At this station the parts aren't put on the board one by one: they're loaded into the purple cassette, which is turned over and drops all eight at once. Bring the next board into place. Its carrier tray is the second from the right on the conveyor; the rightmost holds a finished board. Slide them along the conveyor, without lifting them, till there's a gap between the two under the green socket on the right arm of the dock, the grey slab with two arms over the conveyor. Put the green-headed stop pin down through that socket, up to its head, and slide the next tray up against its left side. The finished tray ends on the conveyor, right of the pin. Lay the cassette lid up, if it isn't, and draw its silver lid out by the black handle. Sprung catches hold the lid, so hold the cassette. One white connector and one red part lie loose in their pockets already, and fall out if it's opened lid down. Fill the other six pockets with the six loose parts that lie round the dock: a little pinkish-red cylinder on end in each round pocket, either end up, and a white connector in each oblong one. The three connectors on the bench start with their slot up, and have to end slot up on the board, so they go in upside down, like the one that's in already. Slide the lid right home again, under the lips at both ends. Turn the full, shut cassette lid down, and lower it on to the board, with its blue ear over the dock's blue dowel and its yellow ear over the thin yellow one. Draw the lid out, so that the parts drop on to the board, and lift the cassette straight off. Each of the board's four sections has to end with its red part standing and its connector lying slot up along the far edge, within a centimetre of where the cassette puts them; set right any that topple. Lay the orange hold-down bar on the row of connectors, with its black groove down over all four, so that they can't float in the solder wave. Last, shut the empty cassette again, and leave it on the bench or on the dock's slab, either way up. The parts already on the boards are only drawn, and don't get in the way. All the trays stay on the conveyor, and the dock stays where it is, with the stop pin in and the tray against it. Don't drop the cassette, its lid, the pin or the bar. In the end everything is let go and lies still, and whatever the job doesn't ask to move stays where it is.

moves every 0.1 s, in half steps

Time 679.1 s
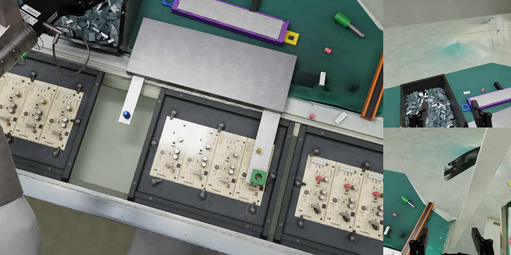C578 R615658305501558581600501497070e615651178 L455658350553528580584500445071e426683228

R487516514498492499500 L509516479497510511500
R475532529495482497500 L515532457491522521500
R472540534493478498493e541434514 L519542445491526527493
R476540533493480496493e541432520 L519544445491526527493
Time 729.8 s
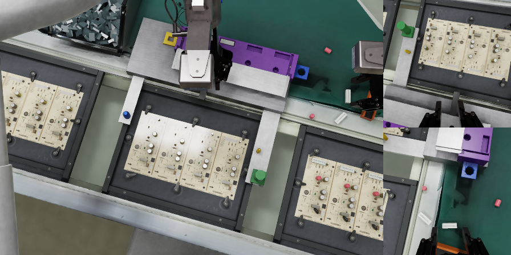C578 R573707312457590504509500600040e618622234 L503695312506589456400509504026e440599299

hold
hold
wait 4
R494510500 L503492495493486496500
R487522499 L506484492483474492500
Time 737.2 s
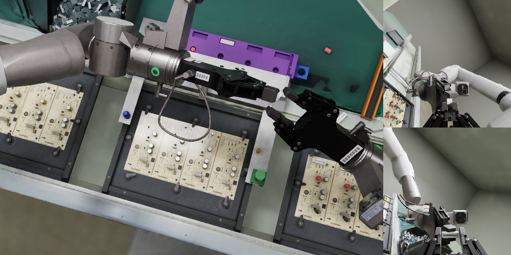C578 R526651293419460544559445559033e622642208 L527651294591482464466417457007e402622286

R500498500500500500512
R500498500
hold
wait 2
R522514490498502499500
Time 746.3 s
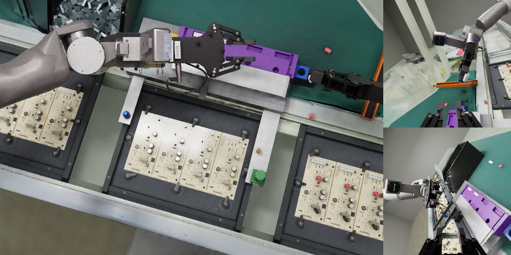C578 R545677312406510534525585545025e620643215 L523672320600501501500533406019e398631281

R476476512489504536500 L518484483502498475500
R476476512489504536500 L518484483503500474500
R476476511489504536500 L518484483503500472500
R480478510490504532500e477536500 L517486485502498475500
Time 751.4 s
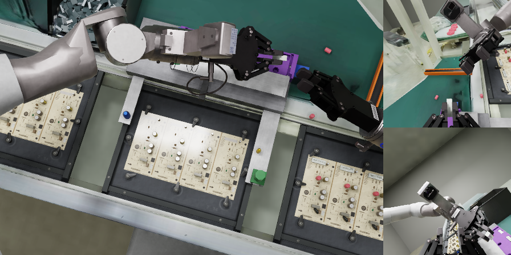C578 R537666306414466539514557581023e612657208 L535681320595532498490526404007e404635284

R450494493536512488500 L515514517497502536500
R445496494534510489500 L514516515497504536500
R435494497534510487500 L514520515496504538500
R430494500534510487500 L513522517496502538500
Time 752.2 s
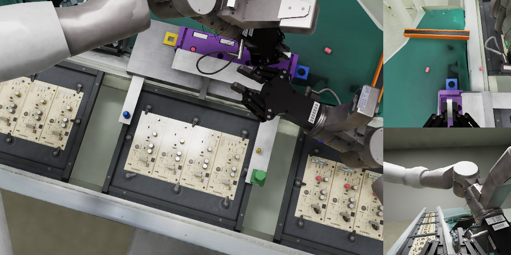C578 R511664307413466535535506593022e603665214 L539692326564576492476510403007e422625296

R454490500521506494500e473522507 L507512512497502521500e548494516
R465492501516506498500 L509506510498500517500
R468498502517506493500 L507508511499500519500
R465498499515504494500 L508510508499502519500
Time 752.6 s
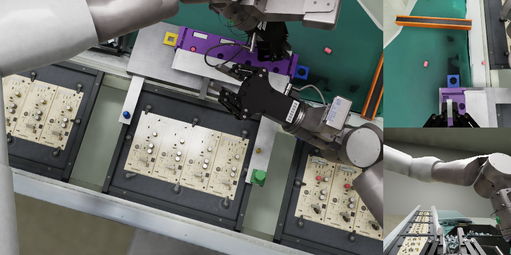C578 R503663307413465534539492592022e598668216 L540694328553584490474505403007e431623299

R471496501514504496500 L504510507500500515500
R480496501510504497500 L504508507501500510500
R490500501 L503510505500502508500
L503512503500500508500
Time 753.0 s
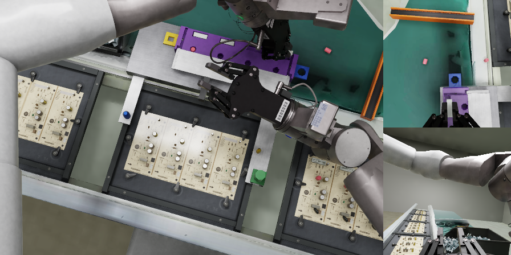C578 R500663307413465534541486590022e597669217 L540696329546588490474502404007e437621300

L501512504500500508500
L501512504498500507500
L501514504498500507500
L501512504500500506500
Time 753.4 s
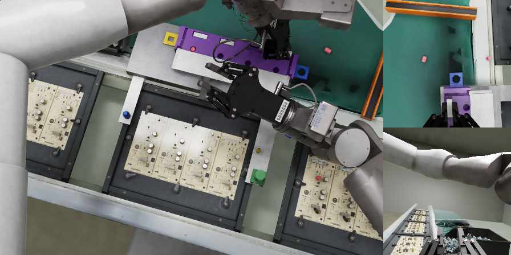C578 R500663307413465534541486590022e596669217 L540698329543590489474500403007e441621300

L502506501
hold
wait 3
L498504501
L498510499
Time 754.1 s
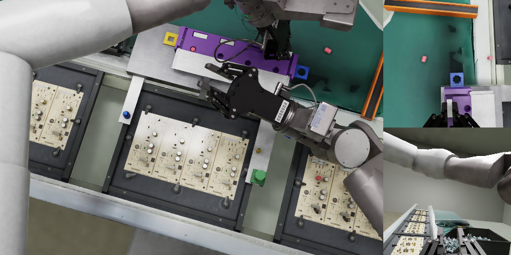C578 R500663307413465534541486590022e596669217 L541699330541590489474500404007e442621300

L498514499
L498518499
L498516499
L499510498
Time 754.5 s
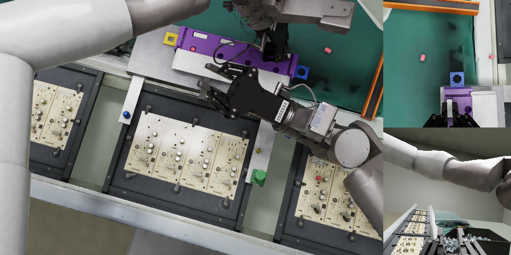C578 R500663307413465534541486590022e596669217 L540702330541591489474500403007e442622300

L499506498
hold
hold
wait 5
L500498500500500500514
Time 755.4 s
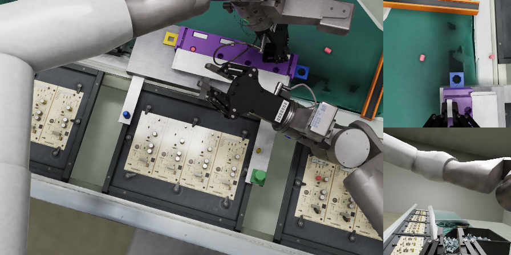C578 R500663307413465534541486590022e596669217 L540702329541590489474500404008e442622300

L500496500500500500512
L500498500500500500510
hold
hold
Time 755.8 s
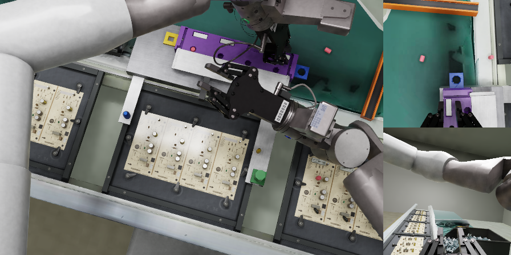C578 R500663307413465534541486590022e596669217 L541702329541590489473500404018e441622300

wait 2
L492472508500494500500
L485444514500488500500
L476452533501476498500
L468478544501468498500
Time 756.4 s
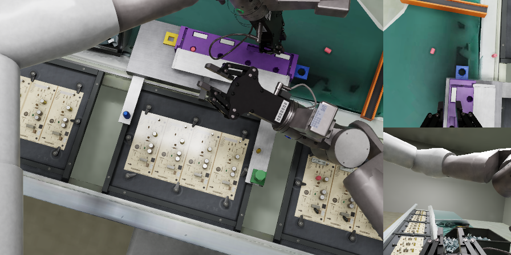C578 R500663307413465534541486590022e596669217 L536696334542591494486500401019e437620300

L458500544500464500505
L459502540499464498505
L459504540499462498506
L457504542499462498500
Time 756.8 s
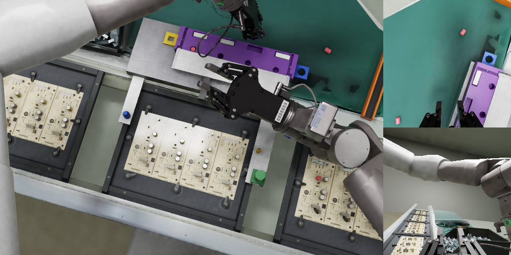C578 R500663307413465534541486590022e596669217 L527697343541591506513501401025e430625298

L459504542499464498500
L459502542499462498500
L459504542497462497505
L461504541497462497505
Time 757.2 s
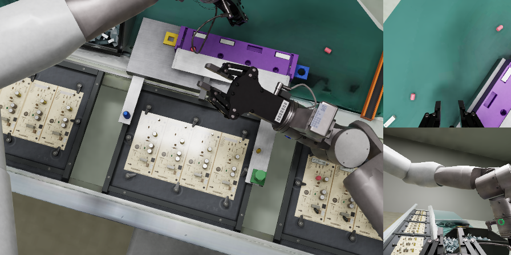C578 R500663307413465534541486590022e596669217 L518698352538591517539501408029e426631296

L458504544499462498505
L458504544499462498500e491524490
L458506544499462496500e494518491
L455504547500462500500
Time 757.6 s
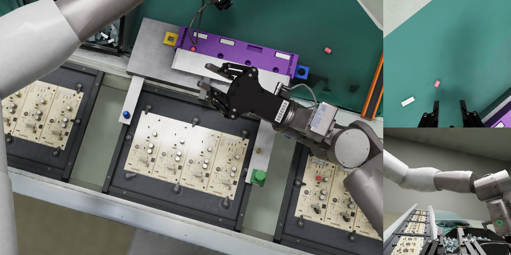C578 R500663307413465534541486590022e596669217 L508700362532591527563501422032e425637294

L456504545499462498505
L464504543499462496505
L480504524499478496500e501496502
L485504521499482498500e498482507
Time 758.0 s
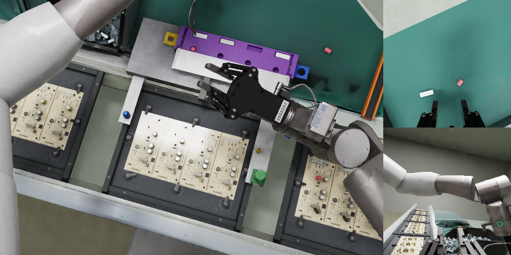C578 R500663307413465534541486590022e596669217 L502701368527591533578500438037e426641293

L471500531501478502500
L471498532500476500500
L490496517501486498500
L496506509501492498500e498480507
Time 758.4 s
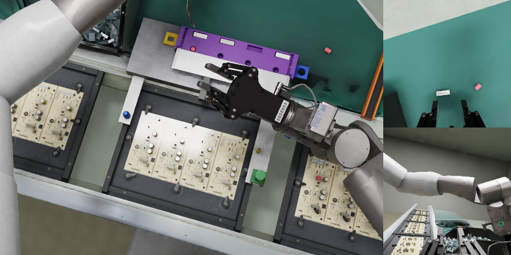C578 R500663307413465534541486590022e596669217 L497702373522591536585500448037e426640293

L498512507499494498500e496476509
L487510514501494502500
L493506512500494500500
L498508507499494498500
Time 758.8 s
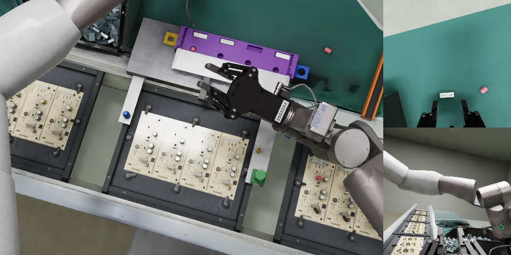C578 R500663307413465534541486590022e596669217 L495705375520591537588501452037e426637294

L500508506e500486506
L499510504499496498500e500482506
L494504510502494501500
L496500507
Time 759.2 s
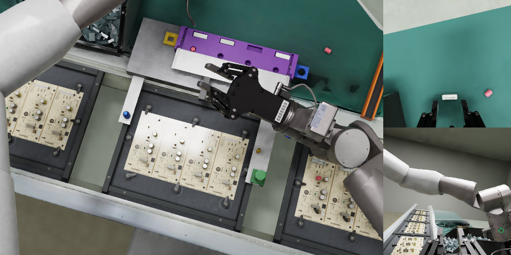C578 R500663307413465534541486590022e596669217 L494707376519591538589501455037e426636295

L502498501
L506498498
L506498498
L506498498
L506498498
L504498501
L504498501
L504498501
L502498501
L502498501
L502498499
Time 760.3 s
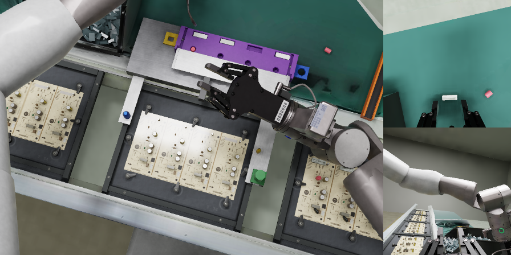C578 R500663307413465534541486590022e596669217 L495707376519591538589501455037e427636295

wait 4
L503508505
L507518511
L507526511
L506528509
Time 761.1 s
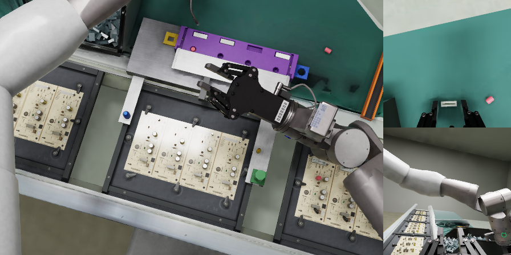C578 R500663307413465534541486590022e596669217 L496710378519590539589500455037e429637295

L503518505500500500494
L502510499500500500494
L500504500500500500487e501488504
L500504500498500501487e501488504
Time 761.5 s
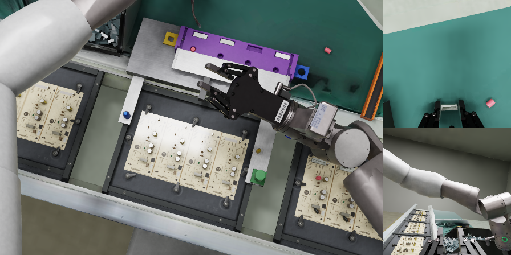C578 R500663307413465534541486590022e596669217 L497712378519590538589500455027e430636295

L495498503501500502487
L499498502500500500487
L500498500500500500494
L499498502500500500494
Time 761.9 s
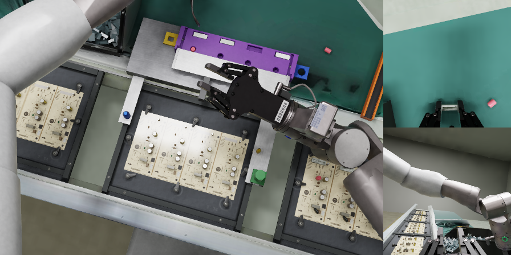C578 R500663307413465534541486590022e596669217 L496712378519591538589500455026e430635296

L498468501500500500494
L499438498499500498504
L501428489499500488500
L500438475494502479500
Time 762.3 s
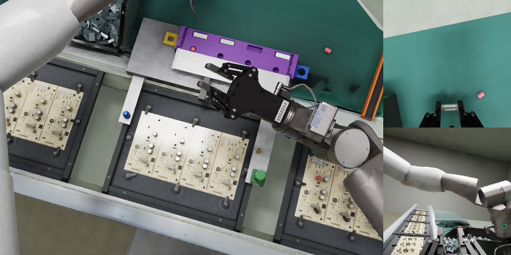C578 R500663307413465534541486590022e596669217 L497702375524590536589494455026e425633295

L494454460490502472500
L495460450487502466500
L494466446486502464500e423488469
L494466446486502464500e427486466
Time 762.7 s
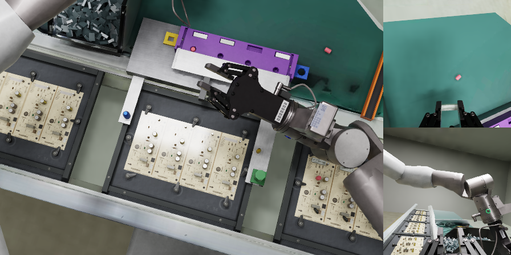C578 R500663307413465534541486590022e596669217 L497694365546584527584468455026e411632290

L490468447487502466500
L491468444486502464500
L491466444486500464500
L491468444486500464500
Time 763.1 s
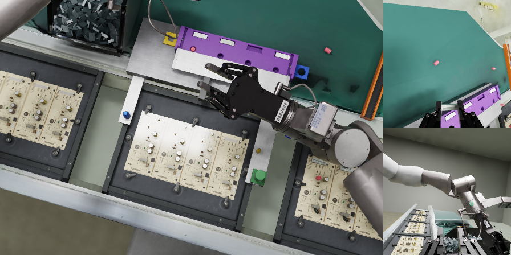C578 R500663307413465534541486590022e596669217 L496687353567572518571443459026e399631282

L492468446487502466500
L491468444485502467500
L493466444486502464500
L491468444486502464500
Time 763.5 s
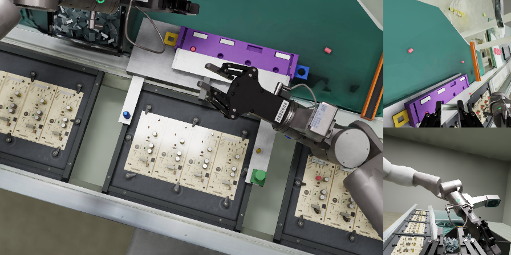C578 R500663307413465534541486590022e596669217 L496680342584553510553423464026e390630273

L489472445485500467500
L492470446484500465500
L493470444486502464500
L493472444485502467500
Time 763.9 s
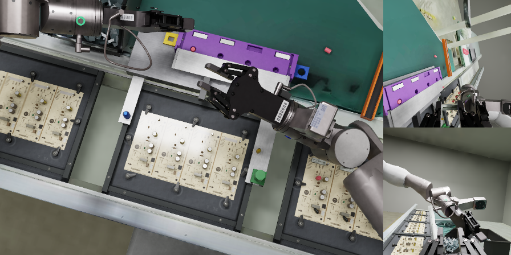C578 R500663307413465534541486590022e596669217 L495672331595530505530409472026e385628266

L493472442485502467500
L493472442484502465500
L495490464490502480500
L494492469491502484500
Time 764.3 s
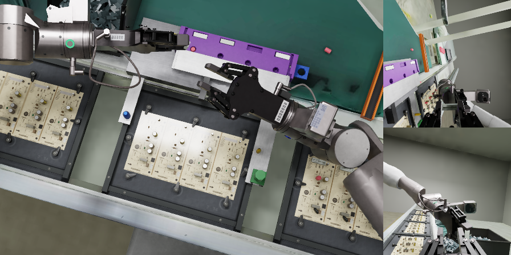C578 R500663307413465534541486590022e596669217 L494667322599511502511403480026e382627262

L495480466490500480500
L495486464490500480500
L498494478495502489500
L497496482495502491500
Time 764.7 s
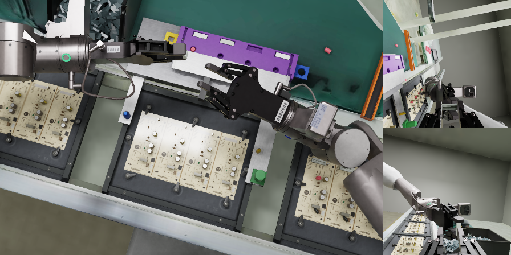C578 R500663307413465534541486590022e596669217 L494664317600499501499401484026e381627260

L497490482495500489500
L497494480493500489500
L498494484495502491500
L498496486496502493500
